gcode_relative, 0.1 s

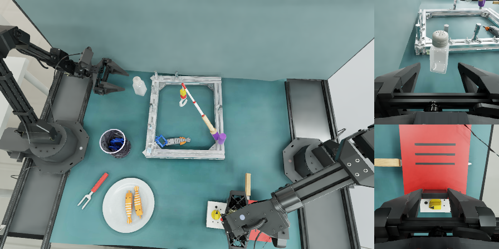R -200 -185 90, 1 -25 -97, -100 2 -1, 44. L 282 274 69, -4 -97 -24, -100 4 2, 66. Camera -175 -21 802, 36 2 -93, 7 -100 1

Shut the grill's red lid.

T1 G91 G1 X0.1 Y1.2 Z-2.8 A-1.5 B-0.1 C-0.3 S33.3
T2 G91 G1 X0.0 Y0.0 Z0.0 A0.0 B0.0 C0.0 S65.9
